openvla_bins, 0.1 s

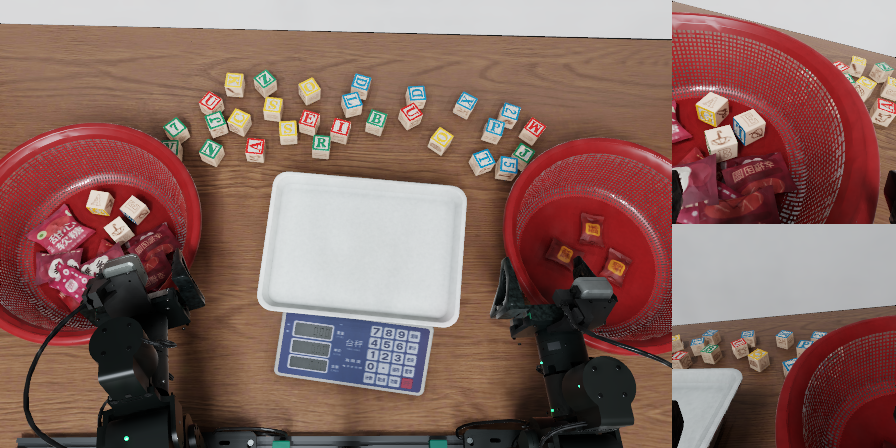R 277 57 766, -6 -91 41, 99 -1 14, 100. L -263 59 785, -20 -75 63, 96 -27 -1, 96. Camera 913, 4 -35 -94

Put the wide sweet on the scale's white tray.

128 128 128 128 128 128 255 125 120 129 101 130 132 220
